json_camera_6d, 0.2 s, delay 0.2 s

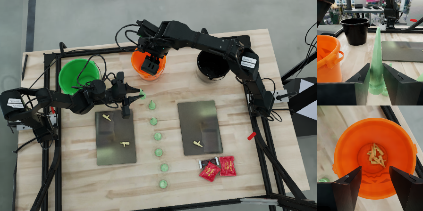R -26 -201 964, -31 11 94, 38 -90 23, 39. L -74 -49 959, 95 -11 29, 19 95 -25, 17. Camera 1035, -1 -25 -97
{"right": {"position": [-0.026, -0.201, 0.964], "rotation": [-0.871, -0.431, -0.234, 0.382, -0.896, 0.228], "gripper": 0.039}, "left": {"position": [-0.074, -0.049, 0.959], "rotation": [0.244, -0.293, -0.925, 0.189, 0.949, -0.251], "gripper": 0.017}}

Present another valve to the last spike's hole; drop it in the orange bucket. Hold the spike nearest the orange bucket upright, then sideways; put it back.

{"right": {"position": [-0.022, -0.200, 0.958], "rotation": [-0.872, -0.431, -0.232, 0.381, -0.896, 0.229], "gripper": 0.040}, "left": {"position": [-0.065, -0.056, 0.982], "rotation": [0.238, -0.310, -0.920, 0.254, 0.935, -0.249], "gripper": 0.000}}
